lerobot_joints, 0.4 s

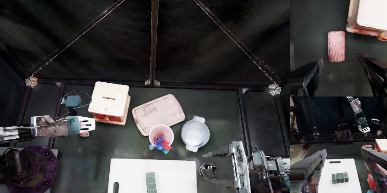R joints 3 -56 69 0 -14 -1, -12 -173 309, -4 100 0, 100 4 0, 61. L joints 26 -18 51 31 51 -87, 179 281 93, 39 2 -92, 8 -100 2, 61. Camera -151 2 1050, 45 2 -90, 4 -100 0
{"right_j1.pos": 3.2, "right_j2.pos": -56.2, "right_j3.pos": 69.2, "right_j4.pos": -0.4, "right_j5.pos": -13.8, "right_j6.pos": -1.0, "right_grip.pos": 100, "left_j1.pos": 26.2, "left_j2.pos": -17.8, "left_j3.pos": 51.5, "left_j4.pos": 30.8, "left_j5.pos": 51.0, "left_j6.pos": -86.9, "left_grip.pos": 99}

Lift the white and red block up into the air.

{"right_j1.pos": 3.2, "right_j2.pos": -56.2, "right_j3.pos": 69.2, "right_j4.pos": -0.4, "right_j5.pos": -13.8, "right_j6.pos": -1.0, "right_grip.pos": 100, "left_j1.pos": 26.9, "left_j2.pos": -10.6, "left_j3.pos": 57.5, "left_j4.pos": 38.2, "left_j5.pos": 39.9, "left_j6.pos": -94.1, "left_grip.pos": 99}
